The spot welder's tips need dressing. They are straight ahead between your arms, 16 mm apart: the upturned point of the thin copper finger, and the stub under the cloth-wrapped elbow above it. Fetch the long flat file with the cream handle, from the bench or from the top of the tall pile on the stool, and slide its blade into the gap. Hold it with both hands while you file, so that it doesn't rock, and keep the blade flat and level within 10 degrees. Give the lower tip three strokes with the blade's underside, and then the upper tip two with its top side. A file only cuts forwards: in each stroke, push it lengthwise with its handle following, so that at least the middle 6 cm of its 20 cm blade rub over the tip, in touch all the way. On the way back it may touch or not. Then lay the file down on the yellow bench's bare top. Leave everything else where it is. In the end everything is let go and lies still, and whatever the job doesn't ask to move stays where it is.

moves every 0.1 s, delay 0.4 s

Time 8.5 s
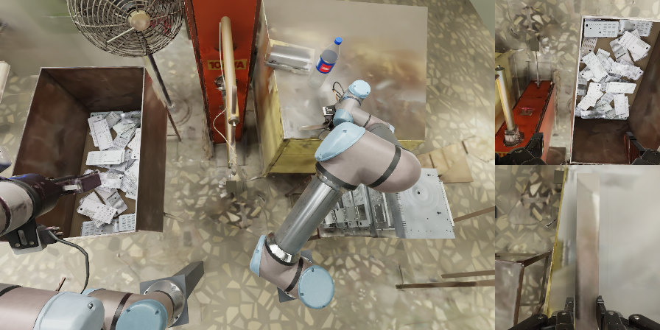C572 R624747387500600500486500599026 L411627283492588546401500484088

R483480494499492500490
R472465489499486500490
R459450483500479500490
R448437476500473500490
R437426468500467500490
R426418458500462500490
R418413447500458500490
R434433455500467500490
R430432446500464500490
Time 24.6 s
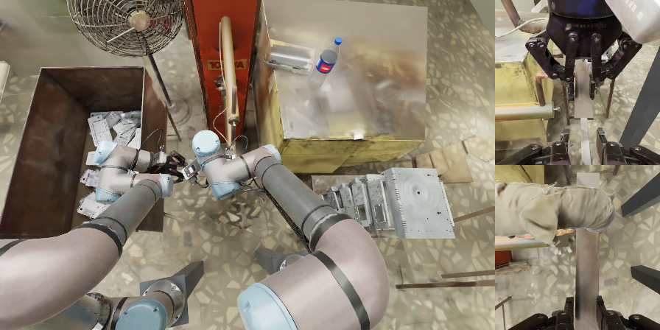C572 R480719312497600500500500400026 L460717312577564499499500400032

L504502500
L503502499
L503502499
L503502499
L503502500500500500468
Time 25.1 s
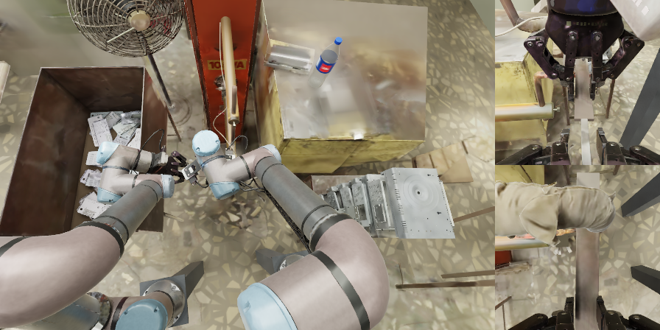C572 R480719312497600500500500400026 L461718312577564499499500400032

L502501500500500500468
L502501500500500500468
hold
L501500500500500500476
L500500500500500500490
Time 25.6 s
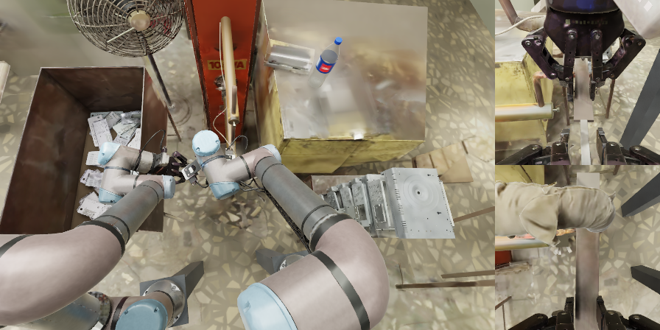C572 R480719312497600500500500400026 L462718312576564499499500400032

L500500500500500500490
L500500500500500500490
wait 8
R500500500500501501514
R500500500500501501511
R500500500500501501511
R500500500500500500511
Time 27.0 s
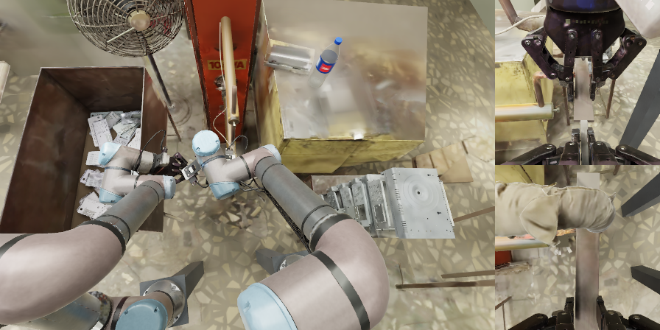C572 R480719312497600500500500400026 L462718312576564499499500400010

R501500500501500500508
hold
hold
hold
hold
